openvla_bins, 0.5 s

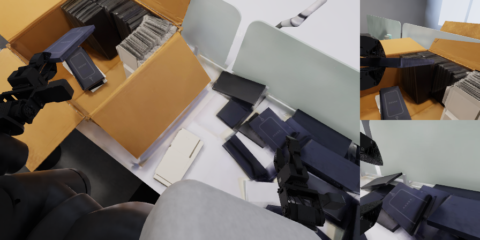R 365 83 752, 15 -67 73, -14 72 68, 65. L -407 -195 665, -3 -73 68, 17 67 72, 11. Camera 900, 0 -33 -94

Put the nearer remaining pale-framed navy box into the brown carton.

136 138 179 96 169 190 184 88 106 210 94 76 66 16
